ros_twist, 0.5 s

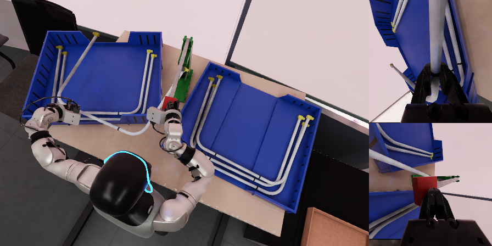R 375 57 231, 74 49 -46, 50 6 87, 0. L 220 439 123, 66 -6 -75, -75 -1 -66, 12. Camera 20 -142 964, 38 14 -92, 43 -90 4

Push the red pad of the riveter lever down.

right_twist: {linear: {x: 0.002, y: -0.022, z: 0.234}, angular: {x: 0.08, y: 0.04, z: -0.04}}
right_gripper: {position: 0.000}
left_twist: {linear: {x: -0.026, y: 0.003, z: 0.021}, angular: {x: 0.01, y: 0.00, z: 0.05}}
left_gripper: {position: 0.000}
